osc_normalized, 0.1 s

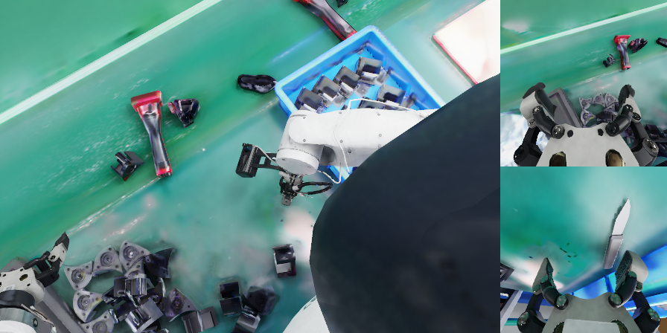R 341 -159 5, 0 0 -100, 64 -77 0, 120. L 459 336 251, 78 -25 -58, -29 -96 2, 120. Camera 172 79 992, 24 -17 -95, -57 -82 0

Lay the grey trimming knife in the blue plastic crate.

[0.001, 0.002, -0.011, 0.000, 0.000, 0.000, -1.00, 0.000, 0.000, 0.000, 0.000, 0.000, 0.000, -1.00]
